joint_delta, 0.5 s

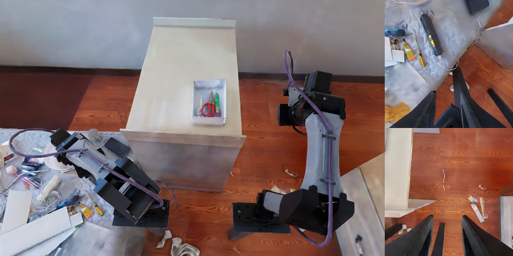R joints -14 70 78 -70 -6 -12, 275 -279 463, 48 -1 -88, -1 -100 1, 31. L joints 57 66 46 -60 3 21, 119 398 308, 14 11 -98, 59 -81 -1, 27. Camera -163 28 1071, 53 2 -85, 4 -100 0

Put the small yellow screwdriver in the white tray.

R500500500500500500501 L612549384686538586499
